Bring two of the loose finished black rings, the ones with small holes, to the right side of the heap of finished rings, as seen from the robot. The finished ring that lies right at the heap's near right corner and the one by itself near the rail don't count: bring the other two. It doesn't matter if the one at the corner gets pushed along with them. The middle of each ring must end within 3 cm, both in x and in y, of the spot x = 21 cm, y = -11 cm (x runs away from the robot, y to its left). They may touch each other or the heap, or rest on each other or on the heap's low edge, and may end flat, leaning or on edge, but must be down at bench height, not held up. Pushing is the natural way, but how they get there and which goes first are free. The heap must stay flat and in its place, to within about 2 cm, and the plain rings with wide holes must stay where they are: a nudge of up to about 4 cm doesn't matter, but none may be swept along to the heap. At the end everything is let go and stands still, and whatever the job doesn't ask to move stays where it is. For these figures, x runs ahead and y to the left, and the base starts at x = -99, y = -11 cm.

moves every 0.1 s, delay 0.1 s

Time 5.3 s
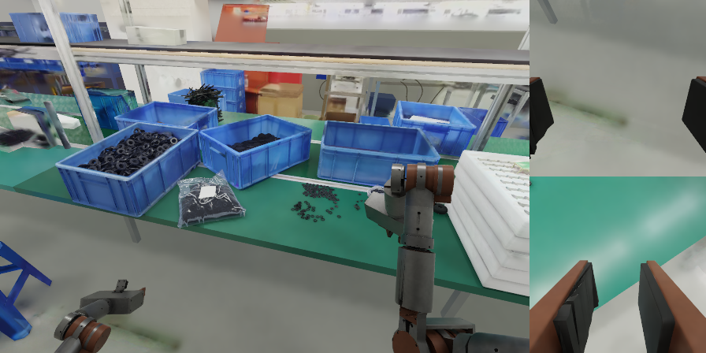C532 R593633383538587533565500424023e568628308 L385704386499567574600500502072e382658254 E500532

B520502521
B520502521
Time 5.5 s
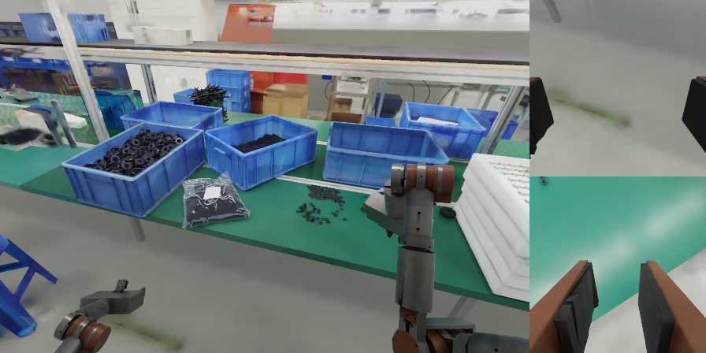C532 R590630382538587532564500423023e565625307 L383700386499567574600500501072e379654254 E500532

B520502521
B519502522
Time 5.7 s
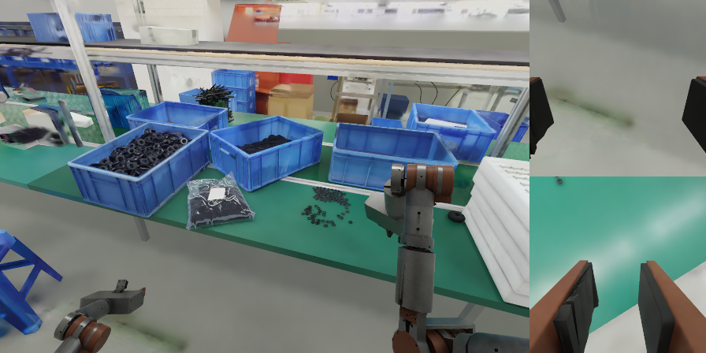C532 R589630379538587532564500423023e564624305 L382700384499567574600500501072e378654252 E500532

B519502522
B519502522
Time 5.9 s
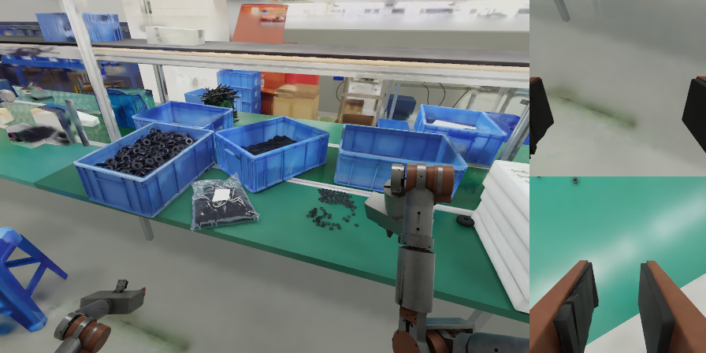C532 R591630380538587533565500424023e567624306 L384700384499567574600500502072e380654252 E500532

B520503521
B520503521
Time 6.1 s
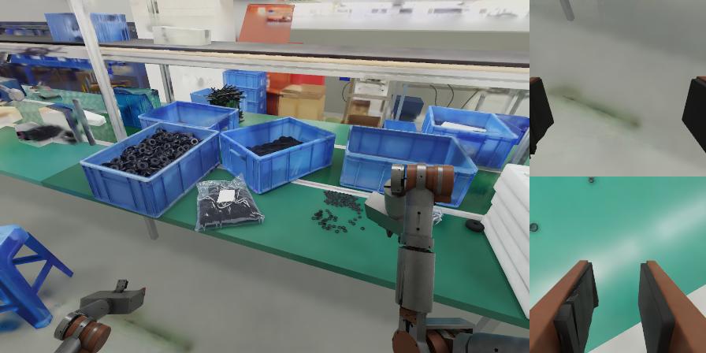C532 R591630378538587532564500423023e566624304 L384700383499567574600500501072e380654251 E500532

B520503521
B520502521
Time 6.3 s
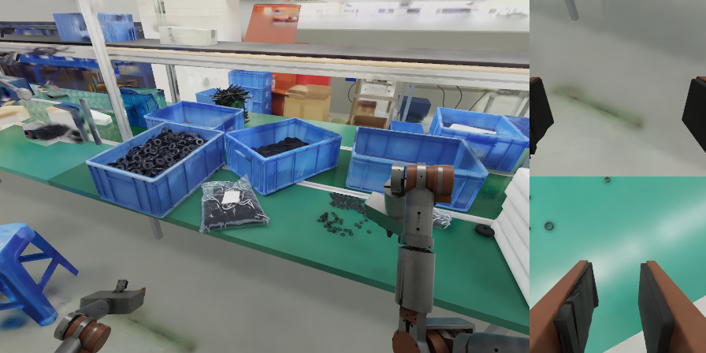C532 R591631381538587533566500424023e567625306 L383701382498567574600500503072e382655250 E500532

B520502521
B520502521
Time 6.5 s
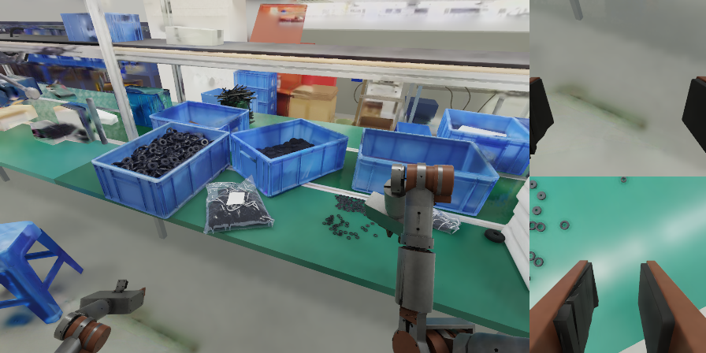C532 R594631378538587533565500424023e569625304 L386701382499567574600500502072e383655250 E500532

B520502521
B519502522
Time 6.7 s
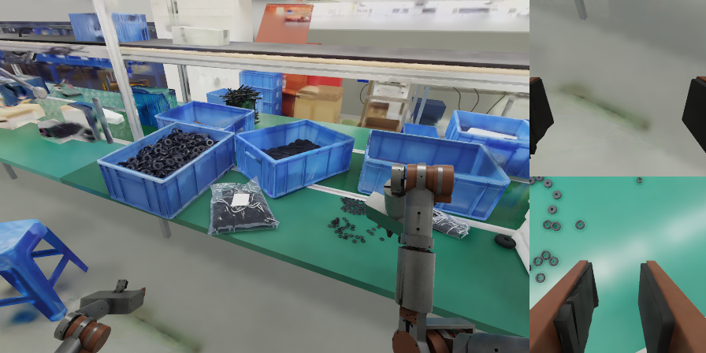C532 R595628380538587533565500424023e570622305 L388698384499567574600500502072e384652252 E500532

B519502522
B519502522
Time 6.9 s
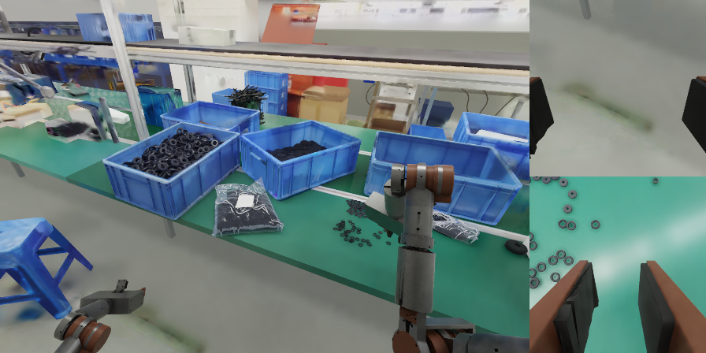C532 R593629380538587533565500424023e568624306 L385700384499567574600500502072e382654252 E500532

B520502521
B520502521
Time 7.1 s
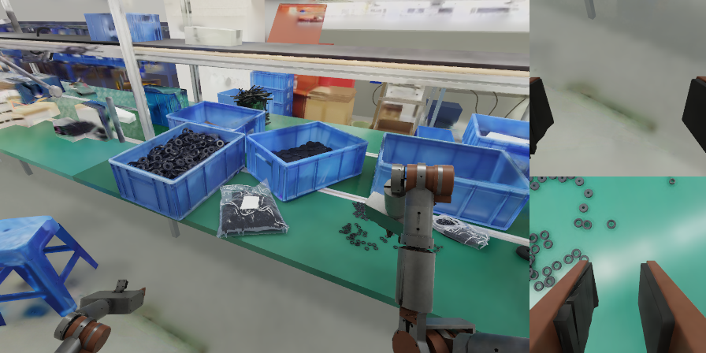C532 R592629379538587532564500423023e567624304 L385699383499567574600500501072e381653251 E500532

B515502516
B510501510
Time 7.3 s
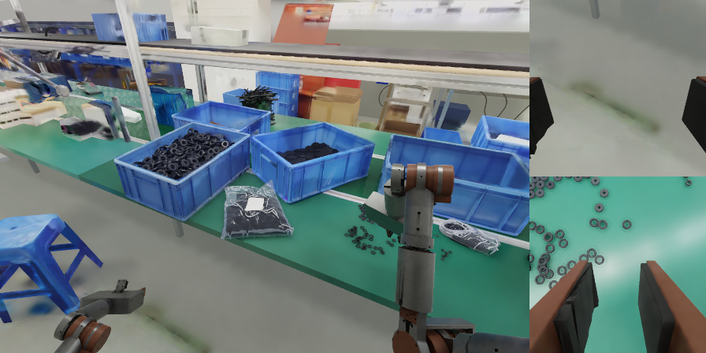C532 R591630381538587532564500423023e566625306 L383700385499567574600500501072e379654253 E500532

B505501506
hold
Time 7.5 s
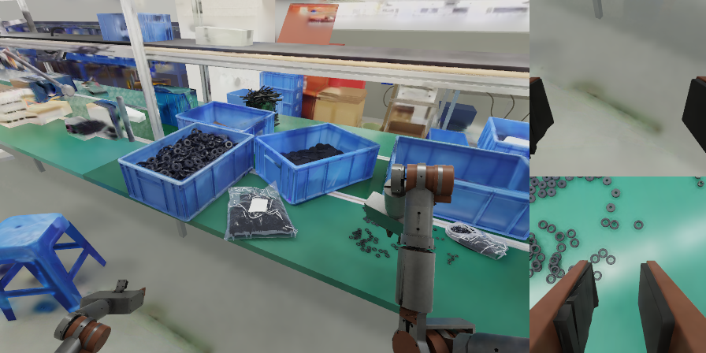C532 R593630378538587532564500423023e567625304 L385700383499567574600500501072e381654251 E500532

hold
hold
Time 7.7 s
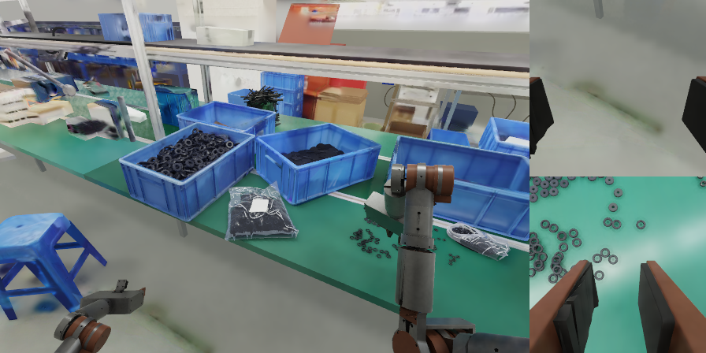C532 R593630378538587532564500423023e567625304 L385700383499567574600500501072e381654251 E500532

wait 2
R507503508498500503500
R515506515495499506500
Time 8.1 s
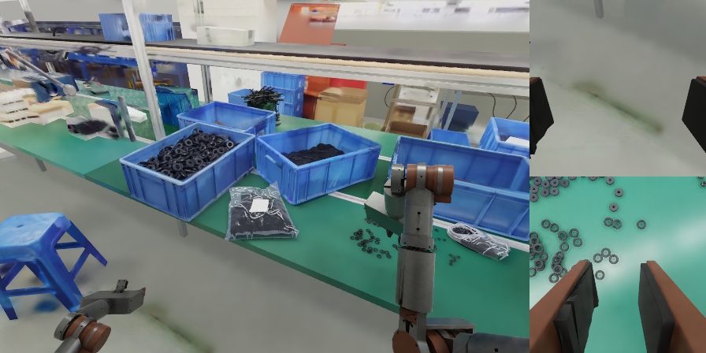C532 R593630378538587532564500423023e567625304 L385700383499567574600500501072e381654251 E500532

R522513521492499509500e525488528
R526519525490500511500e530485531
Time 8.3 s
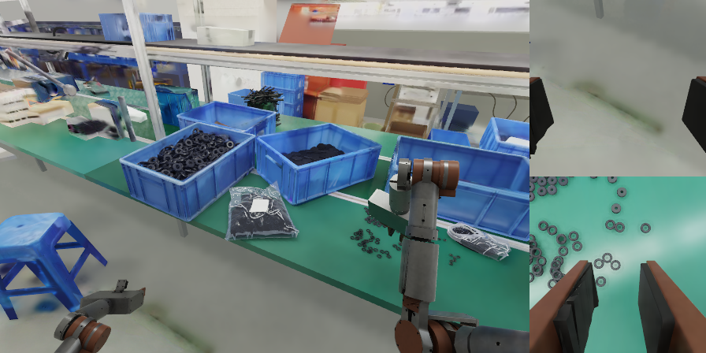C532 R595632381534589530565500424023e569623307 L385700383499567574600500501072e381654251 E500532

R529526527489500513500
R527531526489499514500
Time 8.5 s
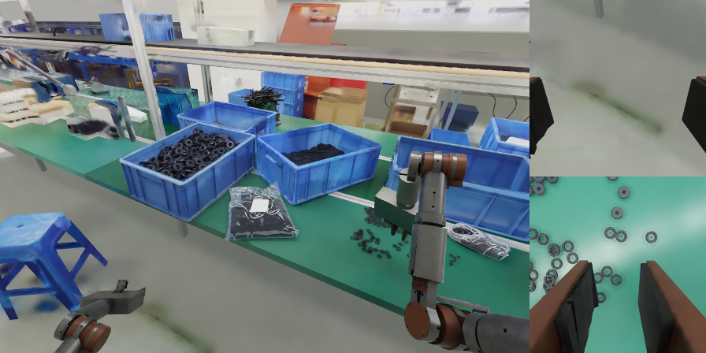C532 R602638388524595520566500425023e577619315 L385700383499567574600500501072e381654251 E500532

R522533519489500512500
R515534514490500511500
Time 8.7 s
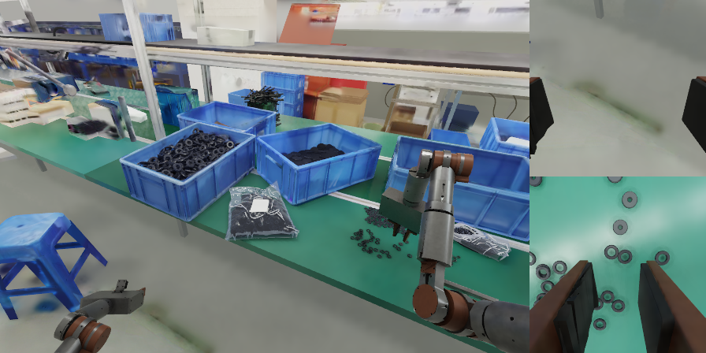C532 R607645393514598512566500425023e583615320 L385700383499567574600500501072e381654251 E500532

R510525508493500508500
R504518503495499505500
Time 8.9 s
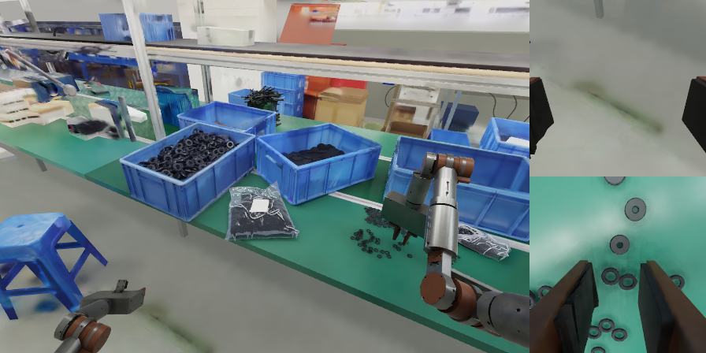C532 R610652396506600506566500425023e587612324 L385700383499567574600500501072e381654251 E500532

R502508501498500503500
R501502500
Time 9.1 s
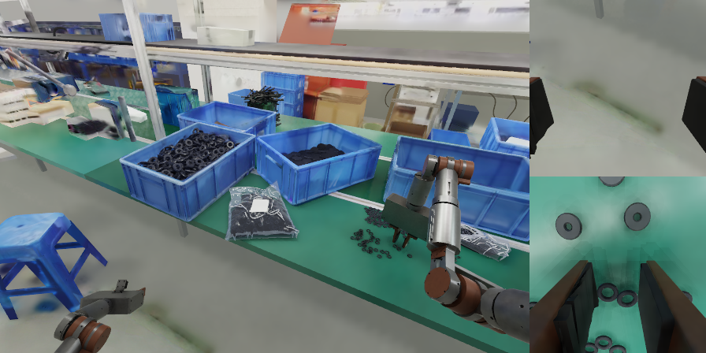C532 R610655396503600503567500425023e589611325 L385700383499567574600500501072e381654251 E500532

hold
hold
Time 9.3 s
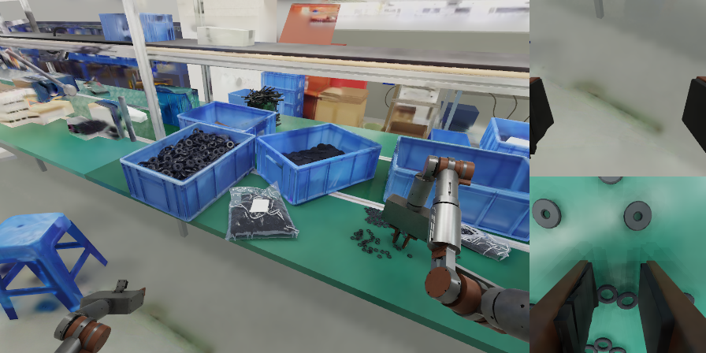C532 R610656396503600502567500425023e589611325 L385700383499567574600500501072e381654251 E500532

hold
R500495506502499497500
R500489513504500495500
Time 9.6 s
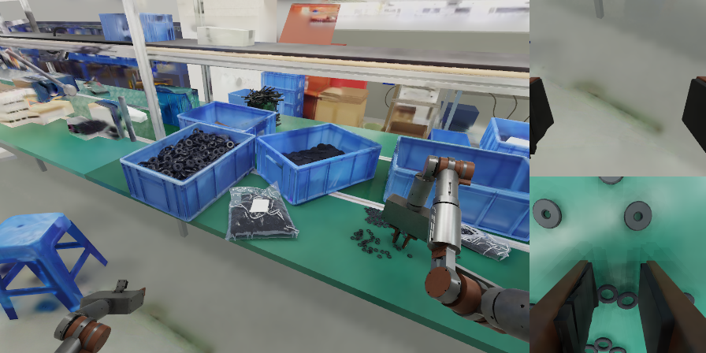C532 R611655397503600503567500425023e589610325 L385700383499567574600500501072e381654251 E500532

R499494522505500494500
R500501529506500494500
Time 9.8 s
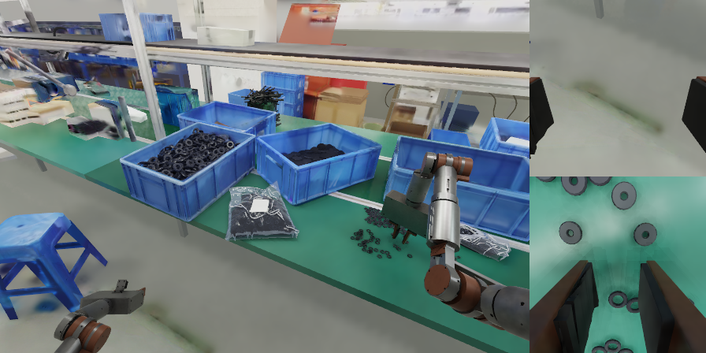C532 R611653399506600506566500425023e589610326 L385700383499567574600500501072e381654251 E500532

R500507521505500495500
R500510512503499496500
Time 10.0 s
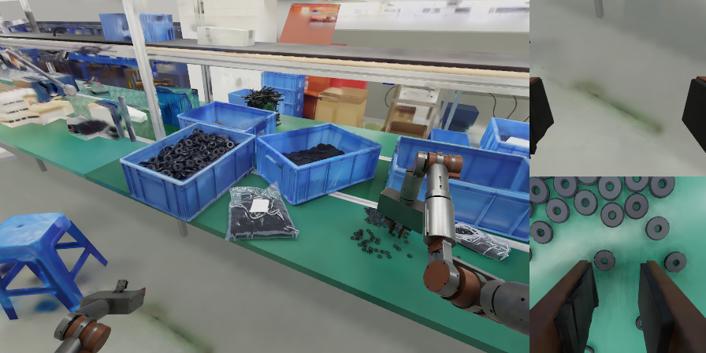C532 R611654406511599511566501425023e588608327 L385700383499567574600500501072e381654251 E500532

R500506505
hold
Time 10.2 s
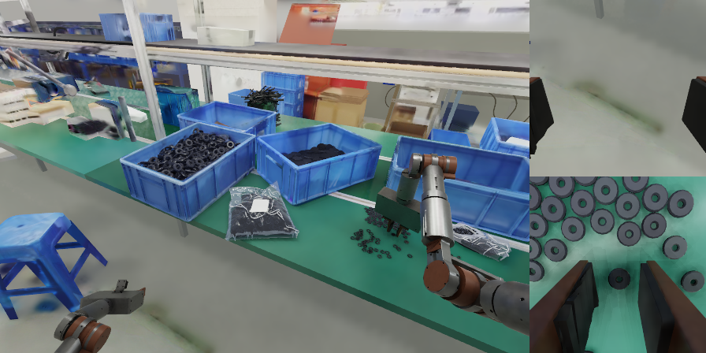C532 R611655409514598513567501426023e588608327 L385700383499567574600500501072e381654251 E500532

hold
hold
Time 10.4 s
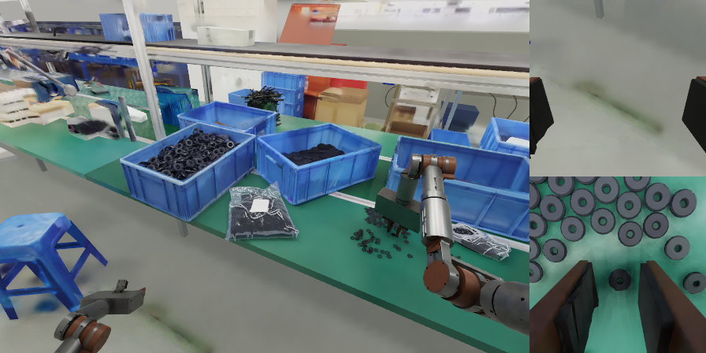C532 R611655409514598513567501426023e588608327 L385700383499567574600500501072e381654251 E500532

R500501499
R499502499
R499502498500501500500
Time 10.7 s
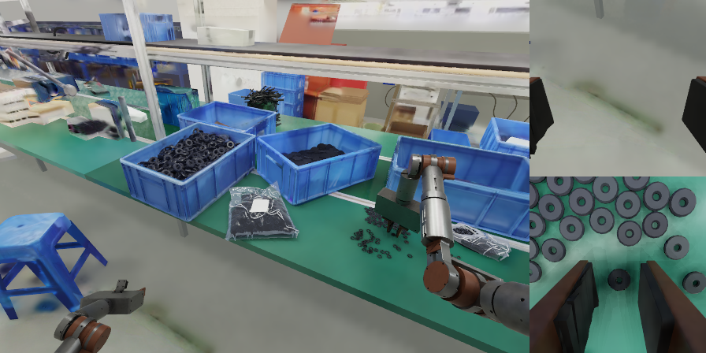C532 R611656409514598513567501426023e588608327 L385700383499567574600500501072e381654251 E500532

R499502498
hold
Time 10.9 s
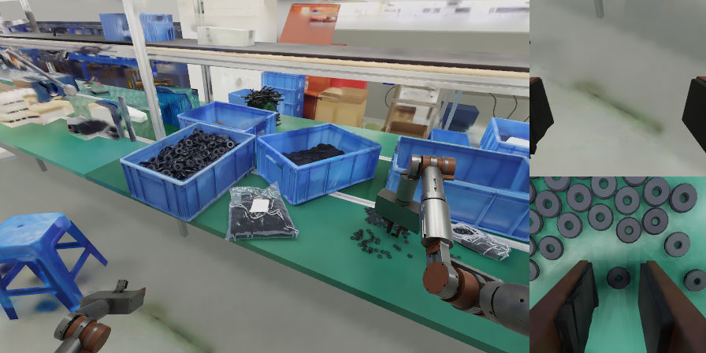C532 R611656408514598513567501425023e588608326 L385700383499567574600500501072e381654251 E500532

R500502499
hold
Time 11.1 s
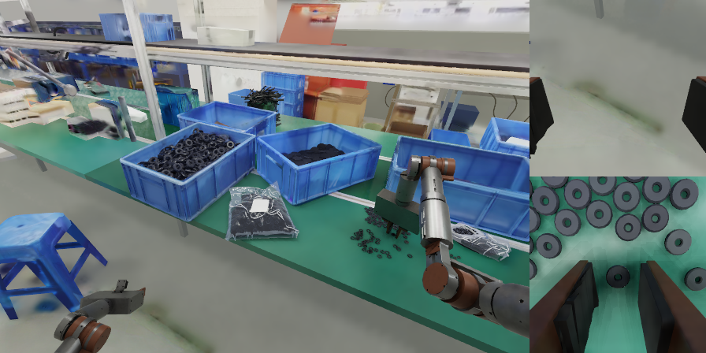C532 R611656408514598513567500425023e588608326 L385700383499567574600500501072e381654251 E500532

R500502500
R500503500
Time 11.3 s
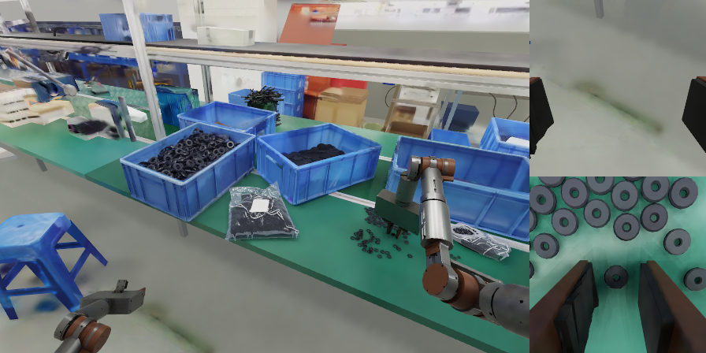C532 R611657408514598513566500425023e588609326 L385700383499567574600500501072e381654251 E500532

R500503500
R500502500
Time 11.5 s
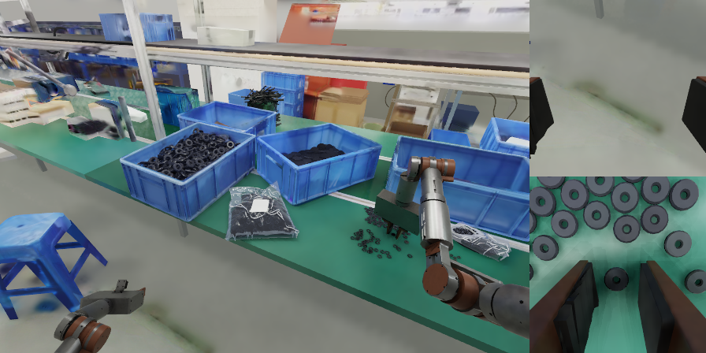C532 R611657408515598513566500425023e588609326 L385700383499567574600500501072e381654251 E500532

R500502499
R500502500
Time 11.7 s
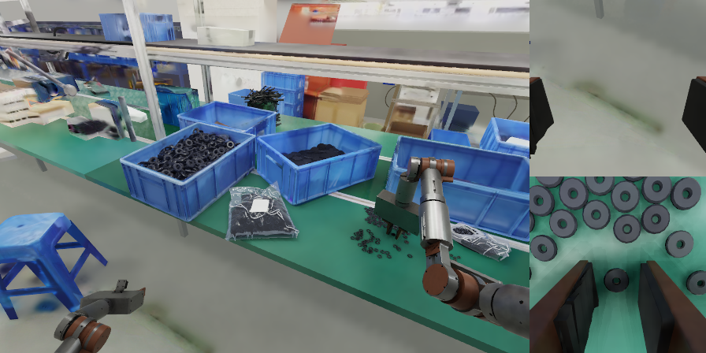C532 R611657408515598513566500425023e588609326 L385700383499567574600500501072e381654251 E500532

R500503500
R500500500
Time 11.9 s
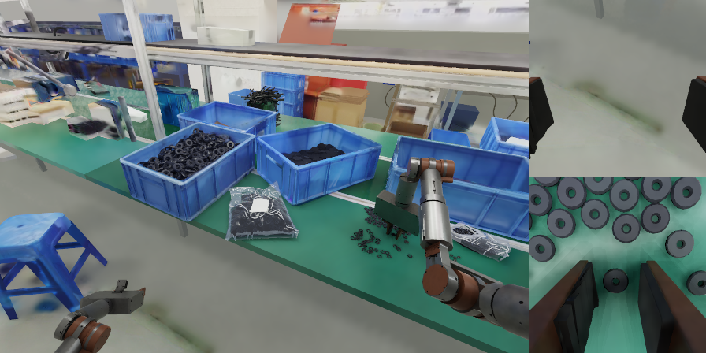C532 R611658408515598513566500425023e588609326 L385700383499567574600500501072e381654251 E500532

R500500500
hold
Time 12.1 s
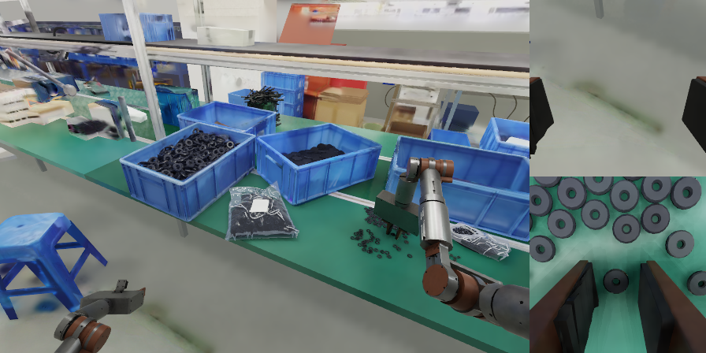C532 R611658408515598513566500425023e588609326 L385700383499567574600500501072e381654251 E500532

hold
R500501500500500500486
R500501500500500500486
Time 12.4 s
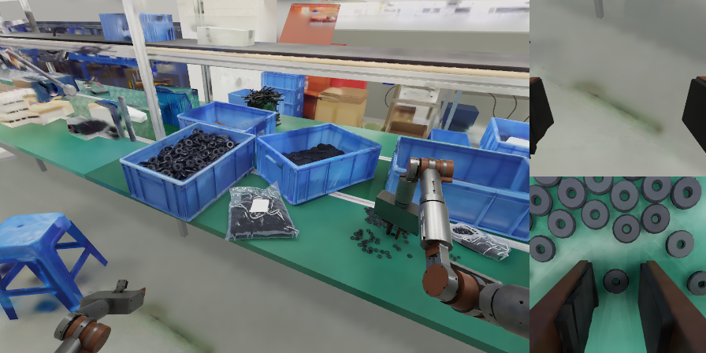C532 R611658408515598513566500425018e588609326 L385700383499567574600500501072e381654251 E500532

R499501499
hold
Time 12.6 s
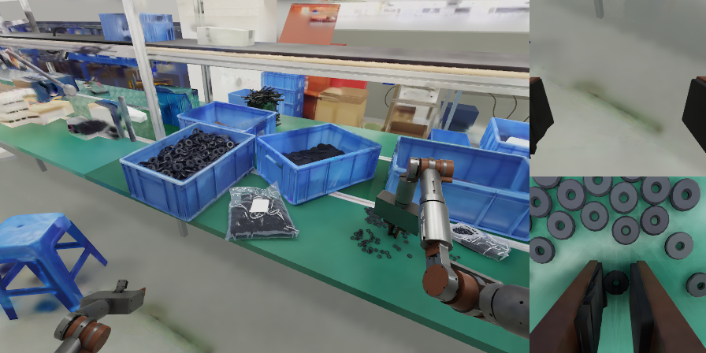C532 R611658408515598513566500425013e588609326 L385700383499567574600500501072e381654251 E500532

hold
R500494500500500500505
R500488500
R500492500
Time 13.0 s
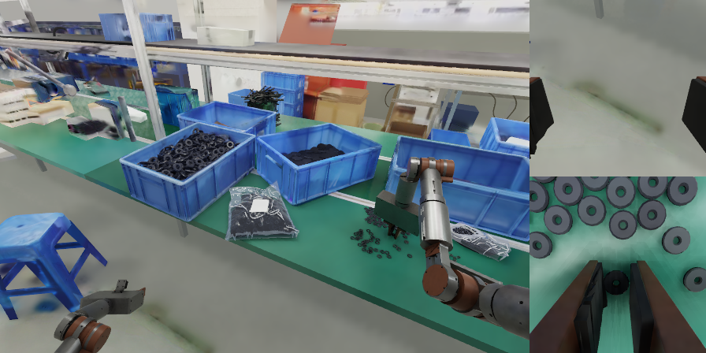C532 R611657407515598513566500425013e588609326 L385700383499567574600500501072e381654251 E500532

R500498501
hold
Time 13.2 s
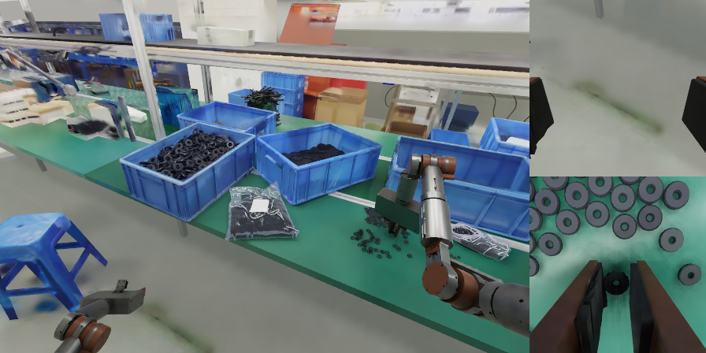C532 R611655408514598513566500425013e588608326 L385700383499567574600500501072e381654251 E500532

hold
R507498495
R514495491500498500500
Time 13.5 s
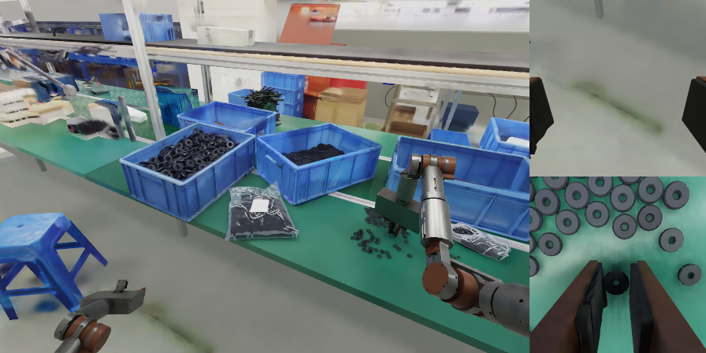C532 R611655408515598513566500425013e588608326 L385700383499567574600500501072e381654251 E500532

R524496494500496500500
R533496497500496500500
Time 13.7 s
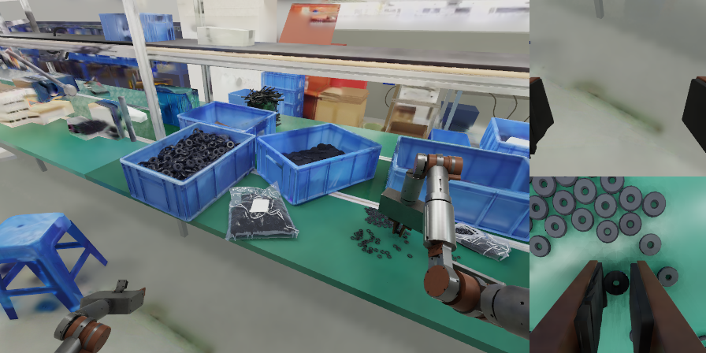C532 R614653406514598514568500427013e590610326 L385700383499567574600500501072e381654251 E500532

R538498505500497500500
R538501513500497500500
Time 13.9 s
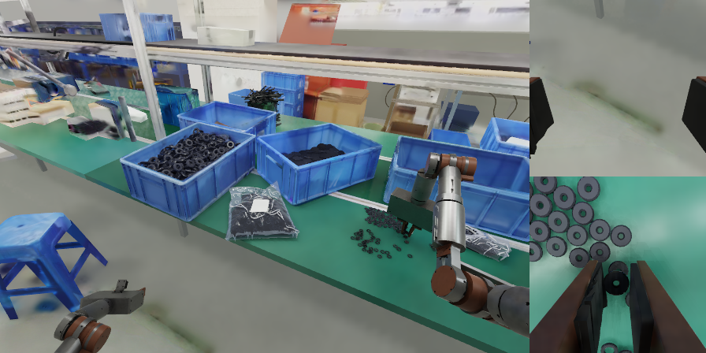C532 R622653406514598514571500429013e594610326 L385700383499567574600500501072e381654251 E500532

R531504517500497500500
R526506520500497500500
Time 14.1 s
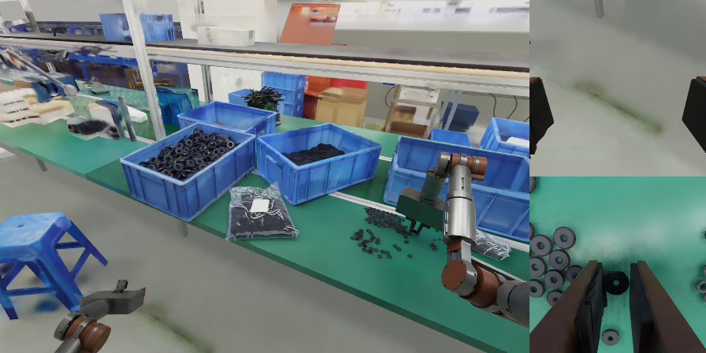C532 R630654409514598514572500431013e600608328 L385700383499567574600500501072e381654251 E500532

R514508516
R505507511500498500500
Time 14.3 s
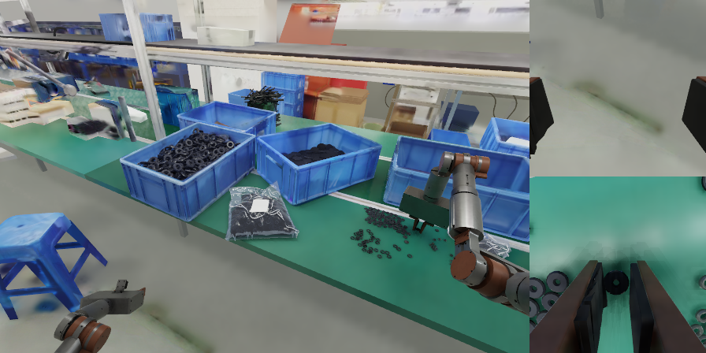C532 R633655412513598514574500432013e603605330 L385700383499567574600500501072e381654251 E500532

R501504506500499500514
R500502501500500500510
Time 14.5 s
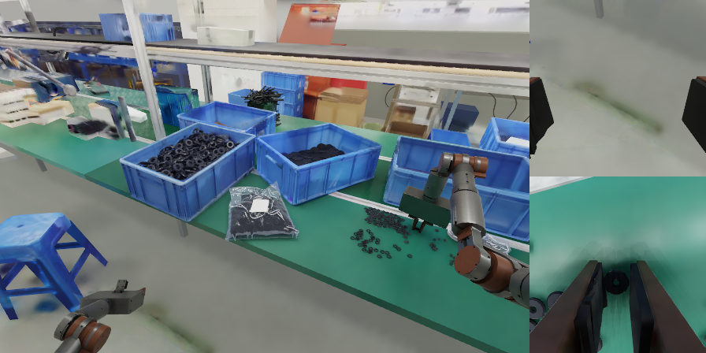C532 R635657415513598514575500433018e605602331 L385700383499567574600500501072e381654251 E500532

hold
hold
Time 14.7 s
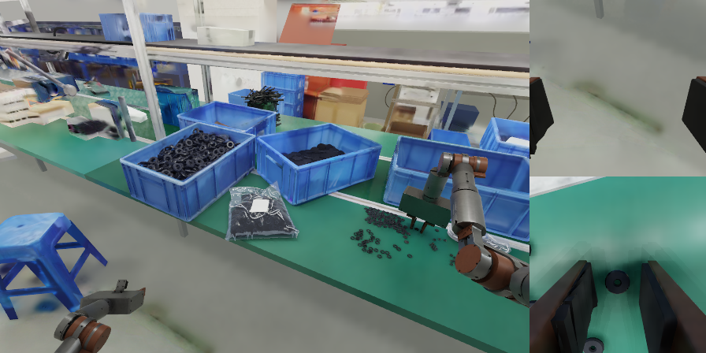C532 R635657415513598514575500433024e605602332 L385700383499567574600500501072e381654251 E500532

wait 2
R496491496500495500500
R492483492500490500500
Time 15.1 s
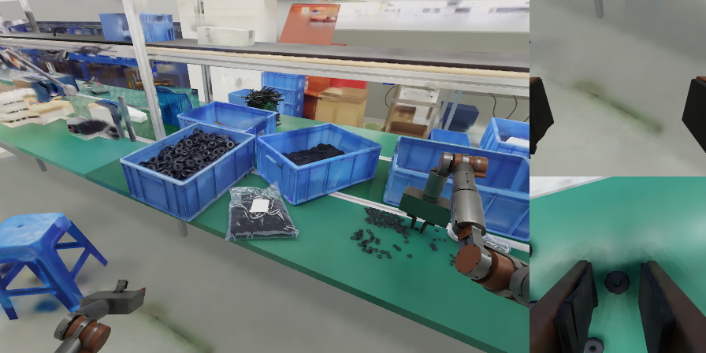C532 R635657415513598515575500433024e605602332 L385700383499567574600500501072e381654251 E500532

R482486482500487500500
R473493472500483500500
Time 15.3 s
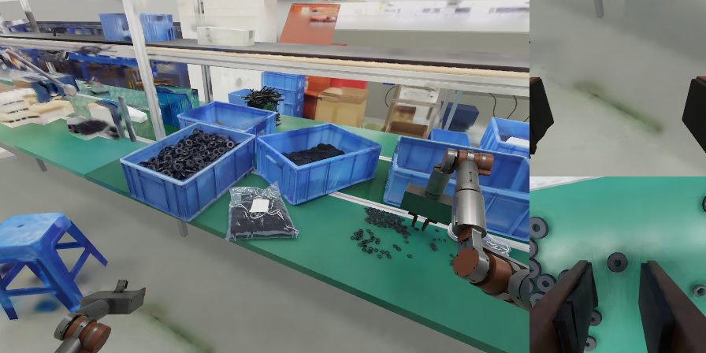C532 R634653413512598515579500439024e604603331 L385700383499567574600500501072e381654251 E500532

R470504470500482500500
R471511471500483500500
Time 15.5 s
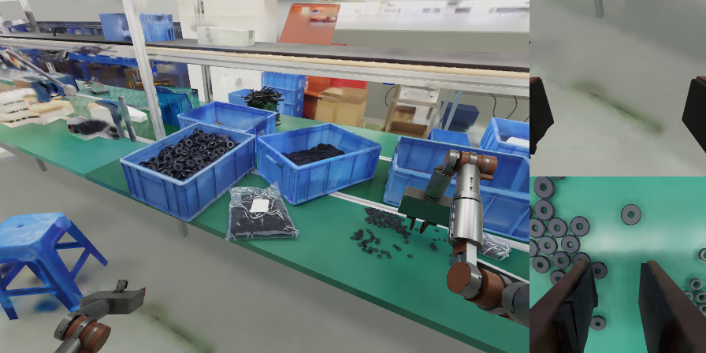C532 R626651406509598517588500453024e601612326 L385700383499567574600500501072e381654251 E500532

R481514480500488500500
R490516489500492500500
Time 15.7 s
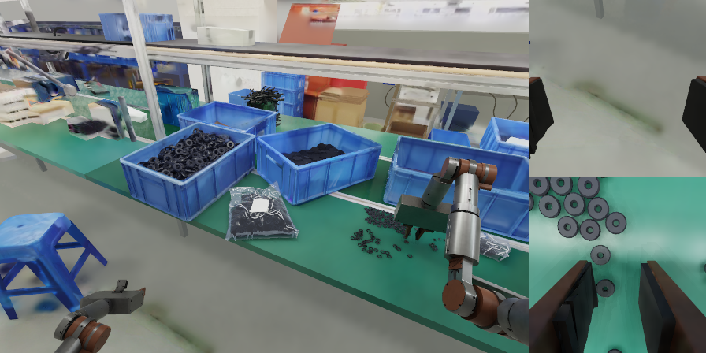C532 R621653401507598518593501463024e598618322 L385700383499567574600500501072e381654251 E500532

R496509495500496500500
R500503498
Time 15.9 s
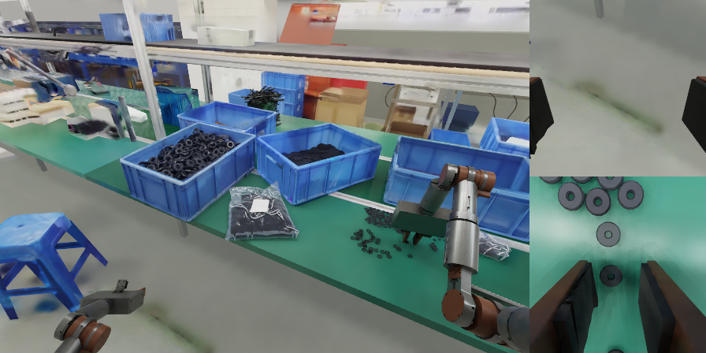C532 R619656399506598518595500468024e598621319 L385700383499567574600500501072e381654251 E500532

hold
hold
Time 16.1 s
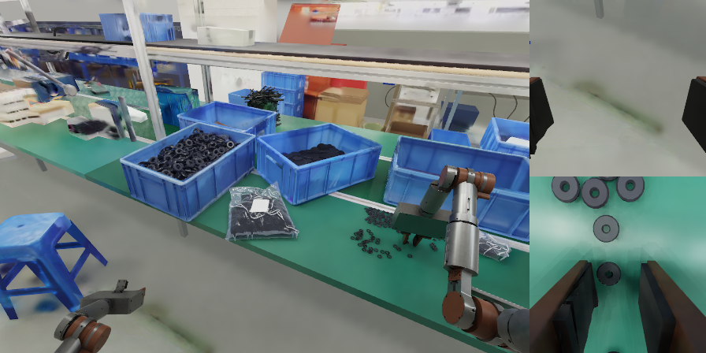C532 R619657398506598518595500468024e598621319 L385700383499567574600500501072e381654251 E500532

hold
R499501501
R498501501
R498501501
